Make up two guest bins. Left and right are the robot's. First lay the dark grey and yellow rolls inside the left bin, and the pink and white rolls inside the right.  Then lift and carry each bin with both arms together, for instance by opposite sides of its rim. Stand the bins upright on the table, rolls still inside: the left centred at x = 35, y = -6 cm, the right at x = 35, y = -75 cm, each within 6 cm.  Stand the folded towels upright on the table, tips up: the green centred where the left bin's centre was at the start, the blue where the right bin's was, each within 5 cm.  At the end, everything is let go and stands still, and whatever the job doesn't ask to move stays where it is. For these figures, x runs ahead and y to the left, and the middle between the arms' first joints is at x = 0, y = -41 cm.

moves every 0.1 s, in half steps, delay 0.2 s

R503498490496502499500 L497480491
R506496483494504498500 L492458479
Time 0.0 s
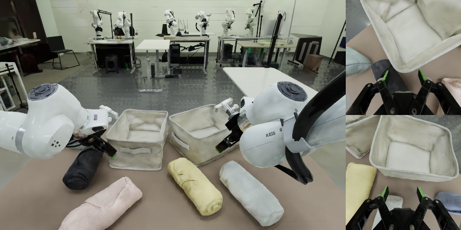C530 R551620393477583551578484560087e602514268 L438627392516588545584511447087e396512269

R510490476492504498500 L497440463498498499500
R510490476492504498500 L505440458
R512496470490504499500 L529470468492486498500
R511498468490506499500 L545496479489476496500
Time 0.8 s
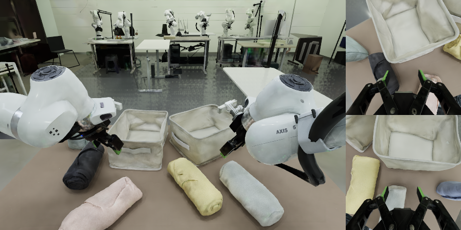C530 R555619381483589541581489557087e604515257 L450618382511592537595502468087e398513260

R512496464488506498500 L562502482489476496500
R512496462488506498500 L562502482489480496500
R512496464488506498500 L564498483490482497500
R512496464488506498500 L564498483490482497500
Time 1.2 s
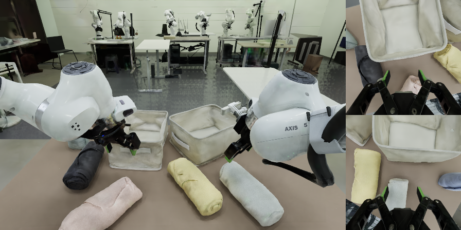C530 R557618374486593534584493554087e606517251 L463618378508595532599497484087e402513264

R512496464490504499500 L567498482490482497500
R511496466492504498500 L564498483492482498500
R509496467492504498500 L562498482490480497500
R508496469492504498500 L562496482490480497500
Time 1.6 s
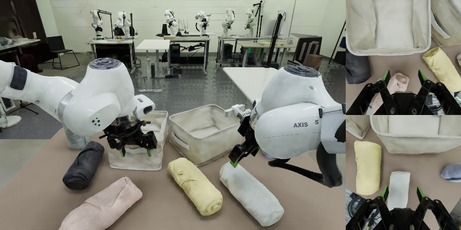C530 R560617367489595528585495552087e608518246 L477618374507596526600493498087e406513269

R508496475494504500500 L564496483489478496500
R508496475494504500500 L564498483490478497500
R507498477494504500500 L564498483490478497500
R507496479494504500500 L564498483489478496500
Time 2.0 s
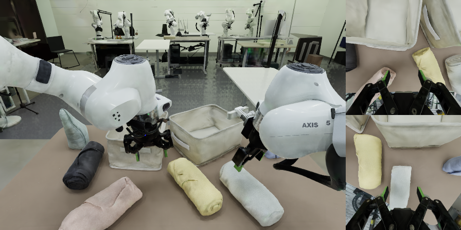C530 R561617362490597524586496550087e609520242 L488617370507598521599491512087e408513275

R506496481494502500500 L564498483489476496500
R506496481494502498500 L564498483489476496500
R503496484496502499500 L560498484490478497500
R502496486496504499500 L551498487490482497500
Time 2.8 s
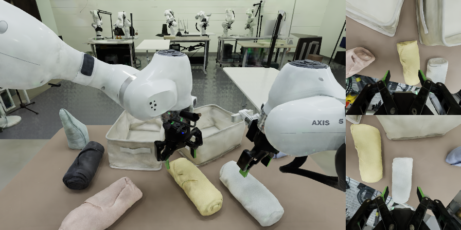C530 R563617357492598518588498548087e610521238 L509616365508599510591489540087e414515288

R502496494498500499500 L518500495496494499500
R502498492496502499500 L514498496498492499500
R500498494 L518500495496494499500
R502498494498502499500 L516500495496496499500
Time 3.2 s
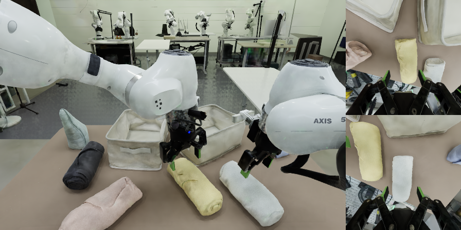C530 R564616355493599515588499547087e610522238 L513616364509599508588489546087e415516291

R502500494496502499500 L514500496497494501500
R502498494 L512500495
R501496496 L512500495498496499500
R501498496498502499500 L511500499
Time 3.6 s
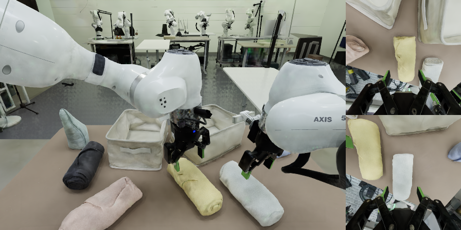C530 R564616354494599513589499546087e610522238 L516616363508599506586490550087e416517293

R501498496 L509500499
L506500500
hold
hold
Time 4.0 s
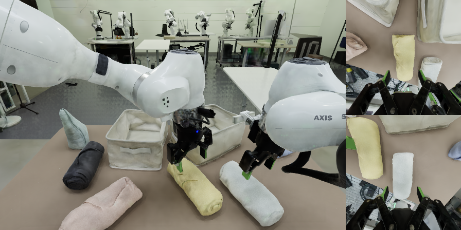C530 R564616353494599513589500546087e610521238 L517616363509599505586489551087e416517294

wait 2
R498522499499504502500 L504522501
R496544501500508500500 L508542502500498500500
R494558504500508500500 L511558504
R494556506500506500500 L509554505
R496542507 L505542504
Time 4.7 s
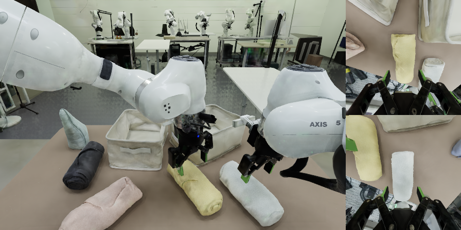C530 R564623353495599513591500542087e609520240 L519623363509599505585490551087e418519297

R498538506 L506536502
R496532505 L503530503
R498530506 L503528503
R498524506 L501522503
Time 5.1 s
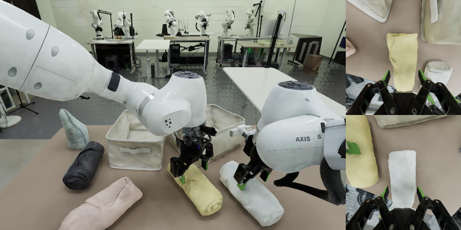C530 R563631354494599512591500540087e606518246 L520631364509599505585490551087e419521301

R498520506 L504520501
R497516503500500500460 L502516501500500500460
R497516501500500500460 L502514501500500500460
R499510502500500500460 L501508503500500500460
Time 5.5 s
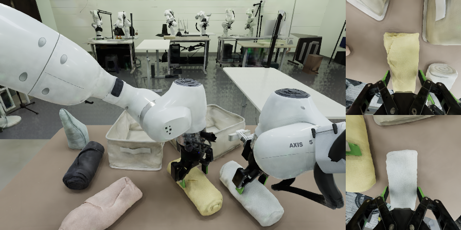C530 R563635355494599512591500540084e605517249 L520635364509599505585490551084e420522303

R499506502502500501460 L499502502500500500460
R501508498500500500460 L498506499500500500460
R501508498500500500460 L498506499500500500460
R501492498500500500460 L498490499500500500460
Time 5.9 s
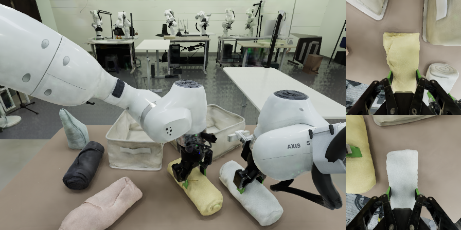C530 R563635355494599513592500540068e605517249 L520636364509599505585490551068e421522304

R501478498 L498476499
R501458498 L498454499
R500444500 L501438498
R500450500 L499446497
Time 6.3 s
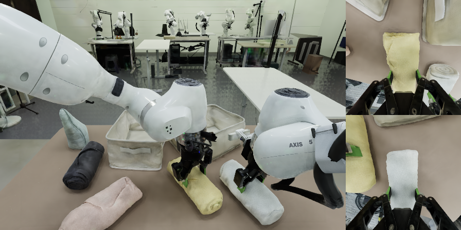C530 R563631355494599513592500540068e606518247 L520632364509599505585490551068e420521302

R502464501 L499462497
R502486501 L501484498
R502494501 L501490498
L501494496
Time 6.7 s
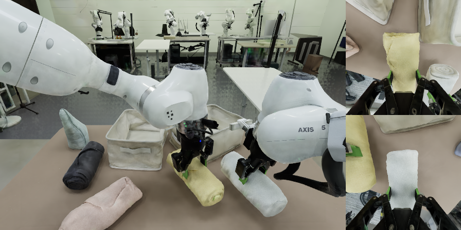C530 R563623355494599513592500540068e607519243 L520624364509599505585490551068e419520299

L501494498
L501494498
L501494498
L498496499
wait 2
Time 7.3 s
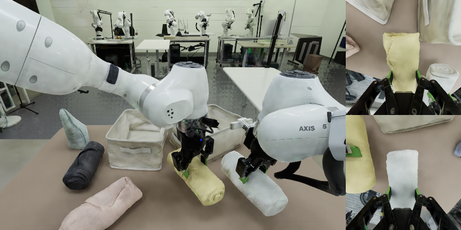C530 R563623355494599513592500540068e607519242 L520624364509599505585490551068e419520299

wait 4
R498488508499508497490 L495478503500504500490
R498476514499514497490 L489456507501506498490
R491452533499524496490 L477420513501512498490
R487442546497530495490 L469406517501516498490
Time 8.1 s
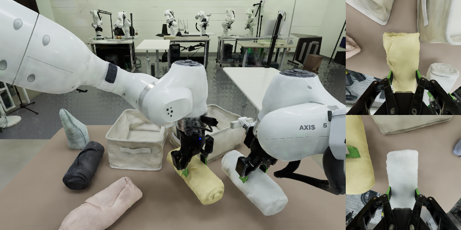C530 R562621356495599513593500536068e606519244 L519620365510599505586489549068e417519297

R484436556496534492490 L464412528499518497490
R484438556496536492490 L460428538499518496490
R486444554498534493490 L461458542499516497490
R484448549497530495490 L464470539501514498490
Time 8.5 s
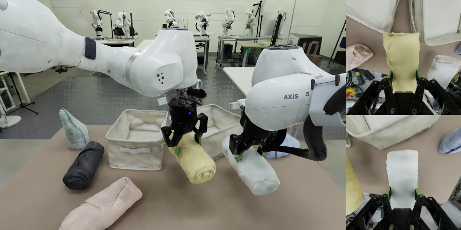C530 R560607367503599512600496509068e601517251 L511601371513599504592486537068e414516291

R488468536497520497490 L479484525500508500490
R487472540497522495490 L475486532499508497490
R487470546497530495490 L467488542499510497490
R481464559498534493490 L458488558499510497490
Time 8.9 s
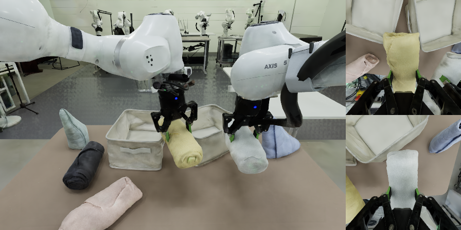C530 R558600374507599510600494493068e597515260 L506598377514599504594486531068e412516291

R482472561497534495490 L459492556500510500490
R481486559498534493490 L464498551501510498490
R480490555497534495490 L461498555501510498490
R481494557496534494490 L461500557499510497490
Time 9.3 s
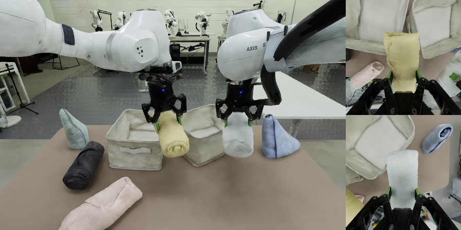C530 R554594386513599507594490469068e594514273 L497596388516599503596484524068e411516295

R481498559497534495490 L465502556499510497490
R478502562497534495490 L463502555501510498490
R476502562497532495490 L462500553500510500490
R478502562497530495490 L459500554500510500490
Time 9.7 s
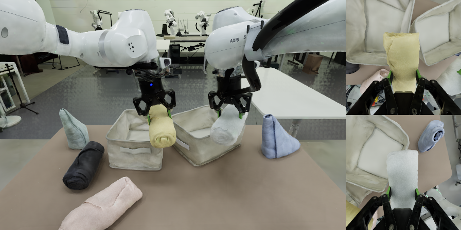C530 R551594399518598501581486444068e592517292 L488596400518598502597482516068e410518300

R477504564497528495490 L461500557500510500490
R476506562497526497490 L459502556501510498490
R478506560497524497490 L460502552499512497490
R482504555499520497490 L464502547499512497490
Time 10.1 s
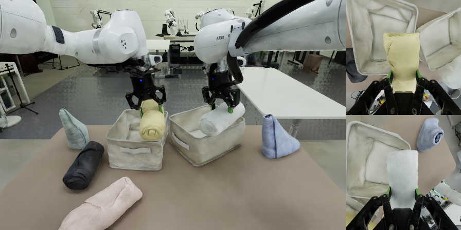C530 R547595410521598496569483430068e590523307 L480596410519598502598481509068e409520306

R483504547499516497490 L469502543498510499490
R488502525498510499490 L486500525
R491504522498508499490 L487500521500504500490
R491504522499508497490 L482500522502506501490
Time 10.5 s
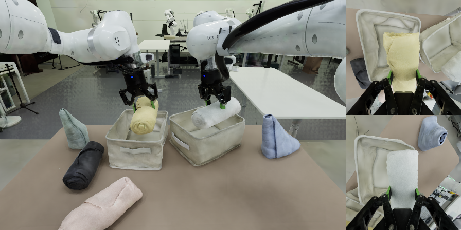C530 R544596419522597493560481423068e587530319 L474596418520598499598480503068e407522311

R491504522498506499490 L482502522
R489506520498506499490 L486504517
R495502515500508500490 L491502514500504500490
R494502513500506500490 L489502515
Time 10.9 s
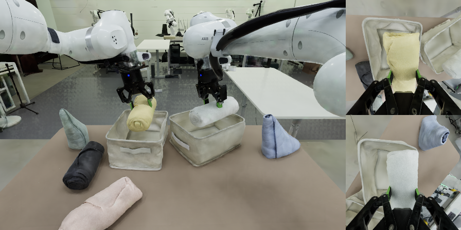C530 R543596423522597491556480420068e585535324 L471596421520598500598480500068e407524313

R491506514500506500490 L489502515
R493504515498506499490 L492502512500504500490
R494504513 L494502511
R494504513500504500490 L491502510
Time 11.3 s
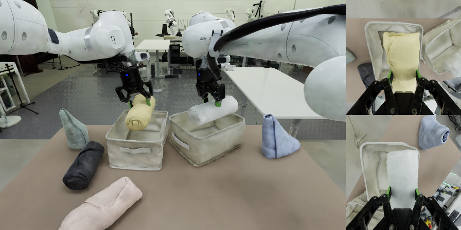C530 R542596425523597490552480417068e583538327 L469596423521598500598479498068e406524315

R496504511500506500490 L492504510
R496502507 L493502508
R496504505 L496502505
R497504501
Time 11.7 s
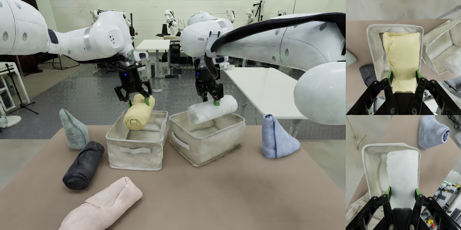C530 R542596427523597489549479416068e582541330 L468596425521598500598479497068e406525316

hold
hold
hold
hold
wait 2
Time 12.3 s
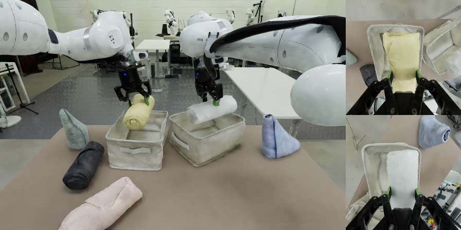C530 R542597427523597489549479416068e581542330 L468596425521598499598479497068e406525316

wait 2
R501522496 L504524501500502500490
R504546493 L508546501
R508566488 L515568501
R509566486 L515570501
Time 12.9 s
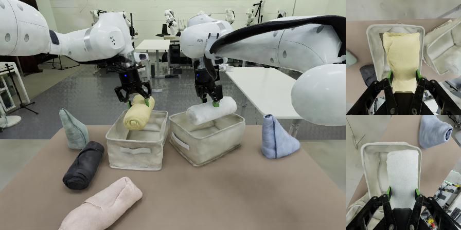C530 R542601426523597489550479416068e582541329 L468601425520598499598480496068e407526317

R507564485 L513568500
R507566485 L513568500
R508562488 L513564500
R508552490 L513556500
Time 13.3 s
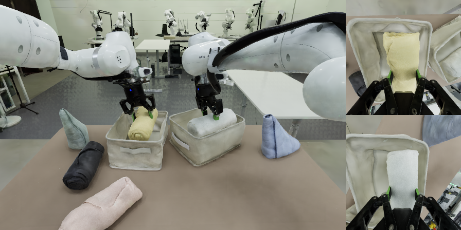C530 R543615424523597489550479416068e585538327 L471615425521598499598479496068e408528320

R504528493 L506532500
R504524495 L504526501
R504524495 L504524501
R504522495 L506524500
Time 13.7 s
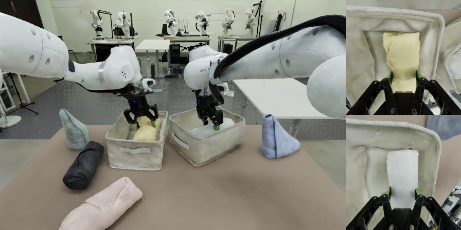C530 R544623422522597489550479416068e586537326 L473623425521598499598479496068e408530322

R504518495 L506522500
R503512497 L502516501
R503514497 L503518499
R503514499 L504518501
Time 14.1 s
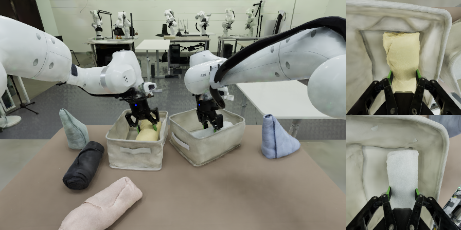C530 R545627421522597489550479416068e586536326 L474628425521598499598479496068e409531323

R503512499 L502512501
R503512499 L500510500
R503512499 L503512499
R501512498 L503514499
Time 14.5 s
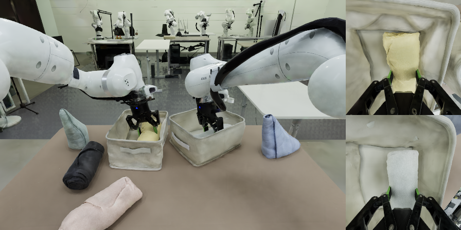C530 R545630421522597489550479416068e586536326 L475631425521598499598479496068e409532324

R501508498 L502510501
L499504502
hold
hold
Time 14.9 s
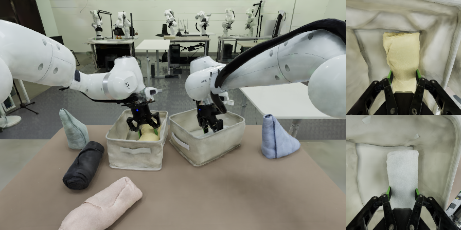C530 R545632420522597489550479416068e586536326 L475633425521598499598479496068e409532325

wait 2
R500498500500500500514 L498498499500502500514
R500496500500500500509 L498496499500502500509
R499492502500500500509 L498492499500500500509
R497488501 L496488499
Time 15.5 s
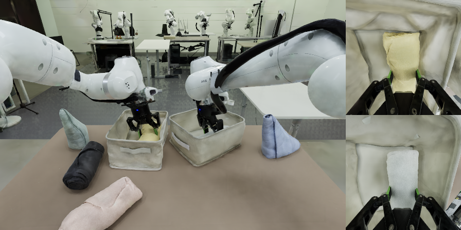C530 R545632420522597489549479416075e586536326 L475633425521598499598479496073e409532325

R493468502 L494476498
R488446505 L492466498
R472426495 L487452494
R461422485499498502500 L482450490
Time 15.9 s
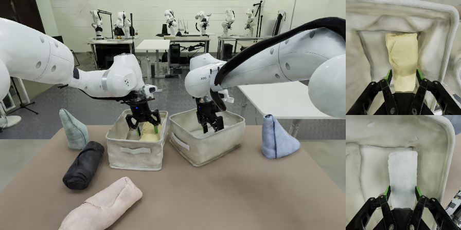C530 R544625421522597490549480415077e586536325 L474628425520598500598480496076e409530323

R451442469499496502500 L476446484
R454460460501494504500 L473444481
R455476456501494504500 L471454474497500501500
R457476459501496504500 L469466471
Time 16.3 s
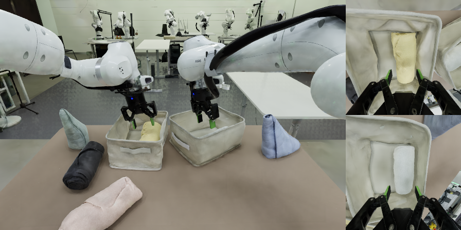C530 R534612415521597491553481417077e583533321 L469615423520598500598480496076e407526317

R455472458499496504500 L471478472499498502500
R453476457499494504500 L469478473
R454480455501494504500 L468476471500498500510
R452482453501494504500 L468480471498498499510
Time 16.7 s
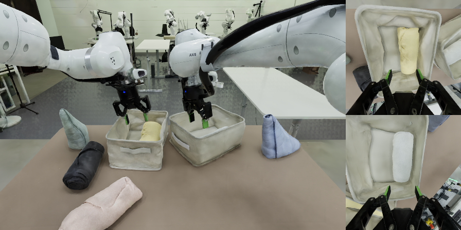C530 R525607408519598492556483419077e582530317 L463610418518598500598482497076e406522311

R452488455501496504510 L467482472499498502507
R450492454501496504510 L467484472
R450498454501494504508 L465486472
R450498452501494504500 L461488471500498500500
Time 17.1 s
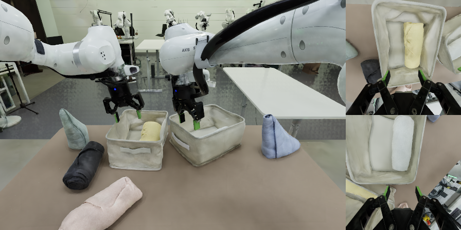C530 R515604399516598493560485421087e581527312 L457606413517599500599483499086e404518303

R450504454501494504500 L461492472
R450508454501494504500 L463492471499498502500
R450512454501496504500 L462494475
R450512454501496504500 L462494475
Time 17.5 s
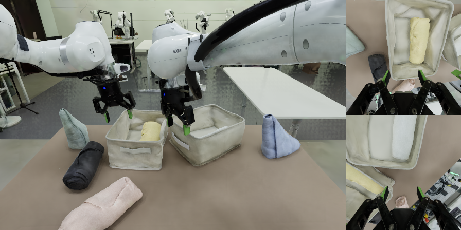C530 R504604389514599495564487424087e580525308 L449603408516599500599484501086e403516296

R451514457501494504500 L460496474500498500500
R450514454501494504500 L459498472
R450512454501494504500 L461502472499498502500
R450512454501494504500 L462506473
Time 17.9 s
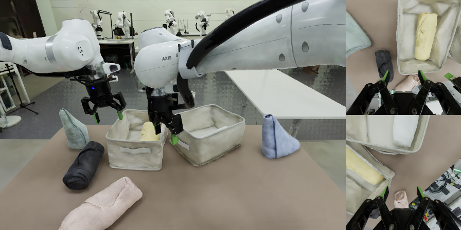C530 R494607380511599496567490427087e578525306 L440602403515599500599485502086e402514290

R451512457501496504500 L462510473
R451514457501496504500 L462512473500498500500
R449512456501494504500 L464516474
R447514455501494504500 L466520474499498502500
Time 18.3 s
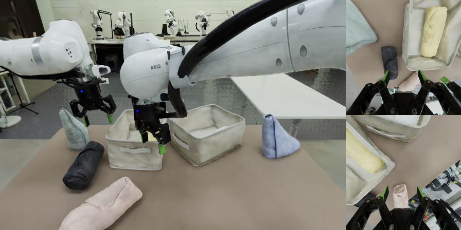C530 R484609370508600498571493430087e576525304 L432603398514599500599486504086e402513284

R447514455 L468522475
R448514458499496502500 L469522477
R447512457501494503500 L471522478501498503500
R448512460501494504500 L475522479
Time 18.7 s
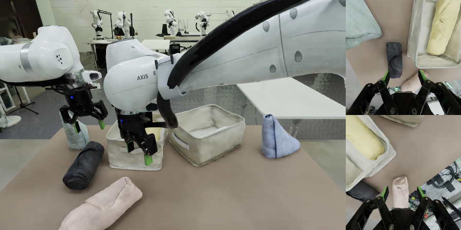C530 R473611361506600498573494432087e573526303 L426607394512599500599488505086e402512279

R448512458501494504500 L480520483
R448512458 L482520486
R453510464501496503500 L483518488
R458510467 L487516487
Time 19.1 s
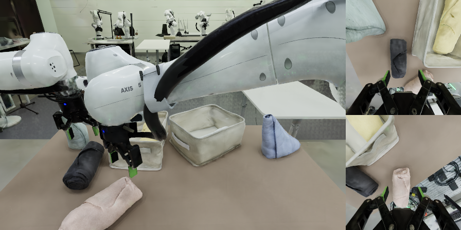C530 R463613352503600499576497435087e569527303 L421611390511599500599489506086e401512276

R478506484501498503500 L492508491
R481506487 L494508492500498500500
R479504487499498502500 L494510494
R482506486 L494510494
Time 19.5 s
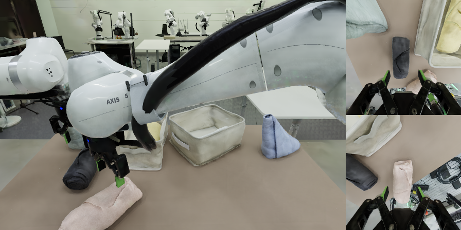C530 R457615347502600500577499437087e566529303 L419613389511599500599489506086e401512275

R483504488500498500500 L496508494
R488502492 L496506494
R487502489499498502500 L494508494
R488504492 L493508496
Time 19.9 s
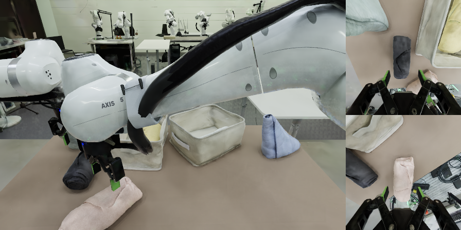C530 R453615344501600500578499438087e565529303 L419615388511599500599489507086e401512275

R489504494 L496508494
R490504492500498500500 L497506495
R488502492 L496506494
R489502494 L496506494
